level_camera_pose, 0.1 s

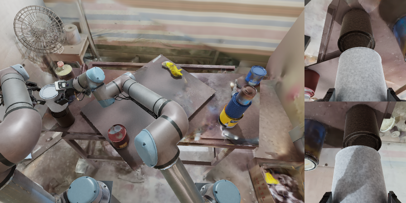R -488 802 586, -82 58 1, -3 -1 -100, 83. L -559 798 575, 67 71 22, -32 1 95, 79. Camera 1061, 2 82 57, 100 -3 0
R378701397418558501497499400083 L360699394567571522468501595079

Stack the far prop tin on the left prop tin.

R376702395418558501498499400073 L359700393567571521468501595069
